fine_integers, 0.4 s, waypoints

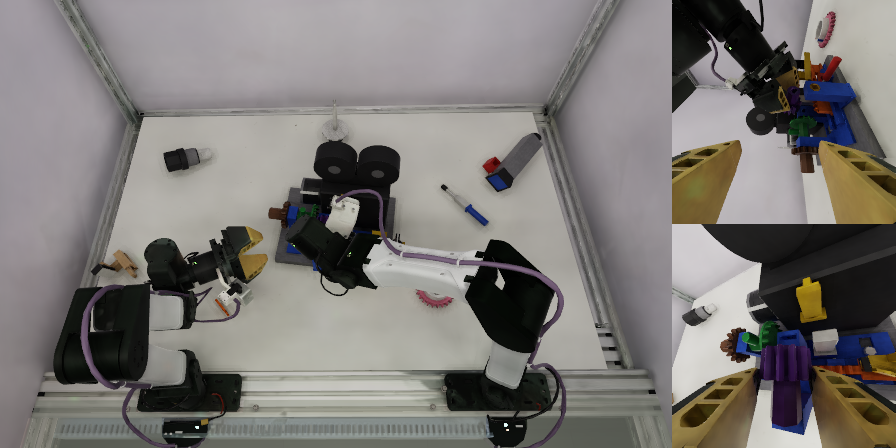R 303 35 126, 74 15 -65, -13 -92 -36, 46. L 253 164 149, 41 -91 -5, -8 2 -100, 76. Camera -159 -4 966, 49 2 -87, 0 -100 -2
30256,3470,12569,-25920,3903,-11298,4554,25302,16446,14859,-5103,20563,-19790,7604

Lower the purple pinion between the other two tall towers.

30105,3540,11371,-25813,3851,-11184,0,25281,16436,14877,-5107,20561,-19787,7596
